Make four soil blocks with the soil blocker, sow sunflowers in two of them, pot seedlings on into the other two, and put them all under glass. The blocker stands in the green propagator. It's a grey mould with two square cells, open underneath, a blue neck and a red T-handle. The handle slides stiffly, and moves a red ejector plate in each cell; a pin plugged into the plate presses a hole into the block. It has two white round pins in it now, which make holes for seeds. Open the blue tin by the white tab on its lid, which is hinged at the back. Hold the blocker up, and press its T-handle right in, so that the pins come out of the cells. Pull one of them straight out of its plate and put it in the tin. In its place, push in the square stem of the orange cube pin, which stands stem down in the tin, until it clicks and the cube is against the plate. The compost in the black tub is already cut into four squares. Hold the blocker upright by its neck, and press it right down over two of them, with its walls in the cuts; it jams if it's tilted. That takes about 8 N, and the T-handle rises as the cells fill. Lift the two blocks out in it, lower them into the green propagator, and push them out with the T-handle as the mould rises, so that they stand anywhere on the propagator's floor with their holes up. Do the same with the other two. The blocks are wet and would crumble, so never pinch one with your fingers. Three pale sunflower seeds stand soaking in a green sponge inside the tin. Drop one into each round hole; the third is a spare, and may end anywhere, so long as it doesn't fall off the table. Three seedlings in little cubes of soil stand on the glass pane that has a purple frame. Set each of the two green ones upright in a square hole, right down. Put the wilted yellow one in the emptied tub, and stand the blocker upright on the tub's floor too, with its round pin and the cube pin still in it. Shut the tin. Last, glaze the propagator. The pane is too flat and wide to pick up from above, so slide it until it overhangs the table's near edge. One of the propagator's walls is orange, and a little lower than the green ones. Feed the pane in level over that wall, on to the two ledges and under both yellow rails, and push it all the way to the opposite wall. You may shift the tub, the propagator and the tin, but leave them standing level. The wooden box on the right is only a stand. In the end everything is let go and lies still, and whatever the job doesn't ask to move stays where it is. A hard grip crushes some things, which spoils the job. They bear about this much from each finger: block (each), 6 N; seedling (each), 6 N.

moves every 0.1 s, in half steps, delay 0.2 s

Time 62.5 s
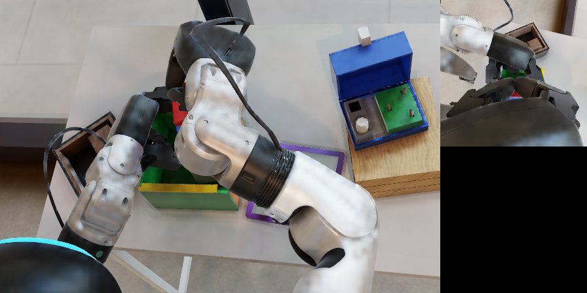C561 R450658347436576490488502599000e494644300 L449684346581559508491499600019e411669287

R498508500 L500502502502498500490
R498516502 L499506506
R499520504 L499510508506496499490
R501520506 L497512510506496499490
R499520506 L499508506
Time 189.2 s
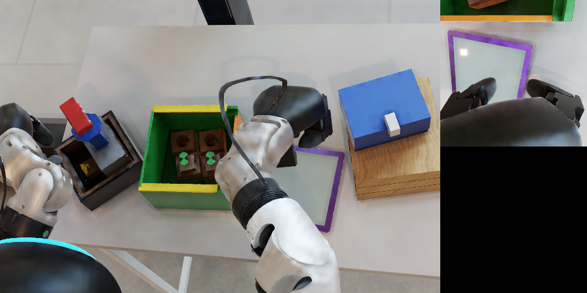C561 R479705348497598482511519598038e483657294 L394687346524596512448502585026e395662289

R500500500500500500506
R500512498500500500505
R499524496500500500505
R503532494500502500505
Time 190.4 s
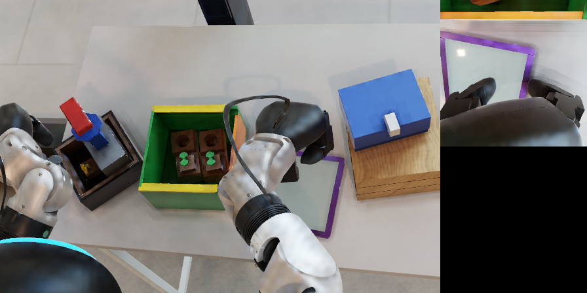C561 R478710344497599484511517598040e484661291 L394687346524596512448502585026e395662289

R488506455498498500505
R488506455498500500505
R490506453496500503505
R492506453496500503505
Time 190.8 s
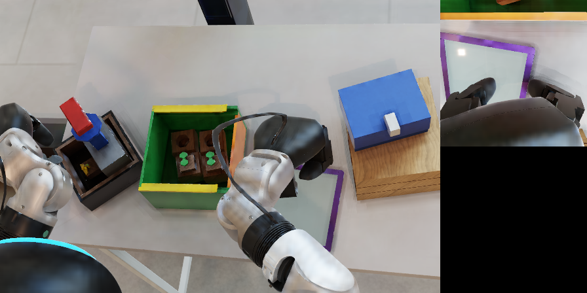C561 R478710339498599484511516598040e488664287 L394687346524596512448502585026e395662289

R493506450496500503505
R492506455
R492508459
R493508465
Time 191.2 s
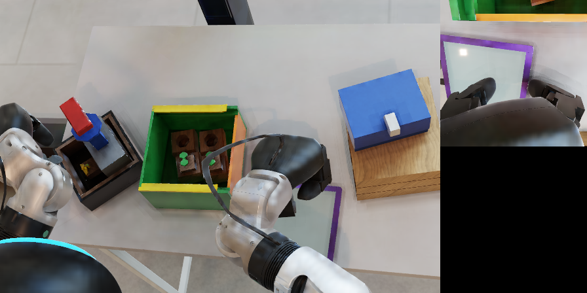C561 R477710332498599484510517598040e491667284 L394687346524596512448502585026e395662289

R497508474
R497508478
R497508478
R497508474e499514480
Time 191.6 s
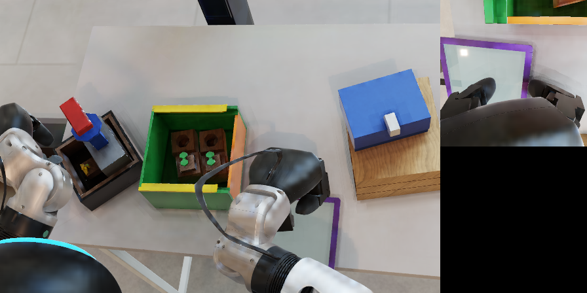C561 R476710328498599484510516598041e493668282 L394687346524596512448502585026e395662289

R498508472e499516476
R501506476
R498506482
R498506486
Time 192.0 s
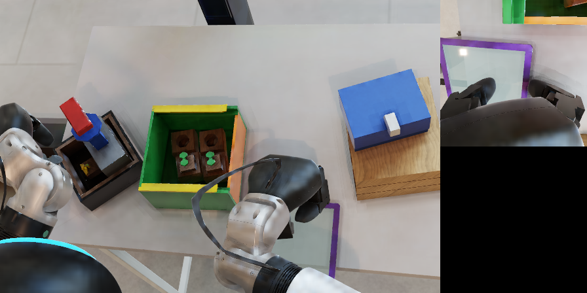C561 R476710325498599484510516598041e493669280 L394687346524596512448502585026e395662289

R499508490
R499508490
R501508490
R501508492
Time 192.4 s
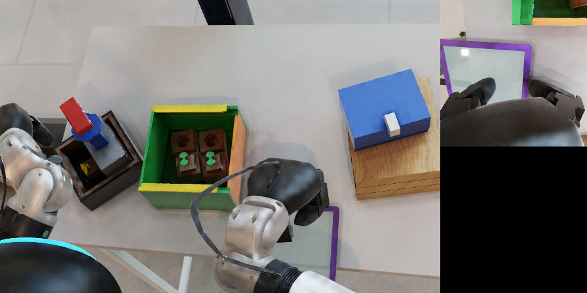C561 R475710324498599484510517598041e493670280 L394687346524596512448502585026e395662289

R501508492
R501506492
R501506492
R500498502
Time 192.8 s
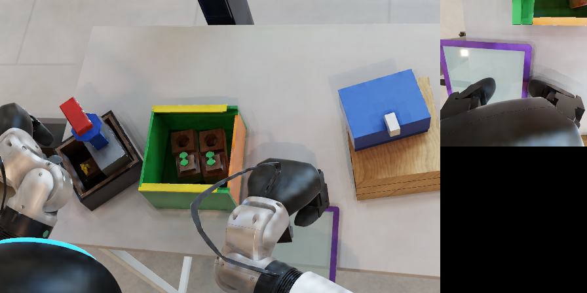C561 R475710324497599484510516598041e493670279 L394687346524596512448502585026e395662289

R502488512
R504464514
R508440513
R516436488508492511500
